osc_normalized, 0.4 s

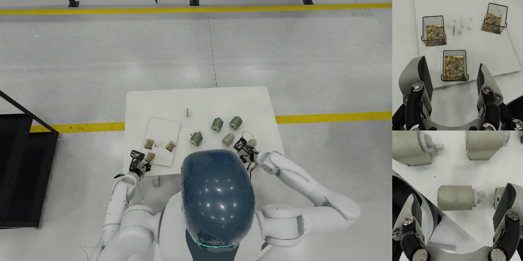R 379 -216 120, 45 46 -76, 71 -70 0, 100. L 370 312 75, 81 -32 -50, -36 -93 0, 64. Camera -5 60 1298, 41 -3 -91, -3 -100 2

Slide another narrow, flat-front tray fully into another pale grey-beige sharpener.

[-0.004, 0.007, -0.219, 0.000, 0.000, 0.000, -0.57, 0.001, -0.007, -0.142, 0.000, 0.000, 0.000, -0.01]
